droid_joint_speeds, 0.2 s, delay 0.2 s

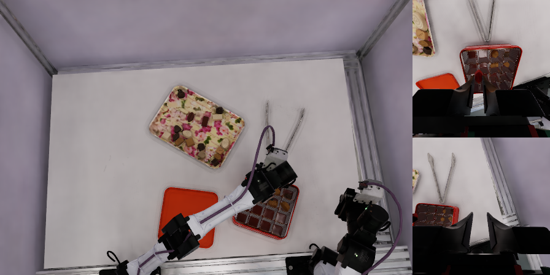R joints -33 32 41 -46 -13 -8, 191 -385 193, 78 -24 -58, -29 -96 0, 37. L joints -62 135 132 -68 -12 -34, 251 -134 118, 33 -18 -93, -45 -89 1, 20. Camera 32 60 1455, 29 -2 -96, -7 -100 0

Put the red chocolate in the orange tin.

[0.00, 0.00, 0.00, 0.00, 0.00, 0.00, 0.60, -0.01, -0.02, -0.10, 0.06, -0.02, 0.01, 0.94]
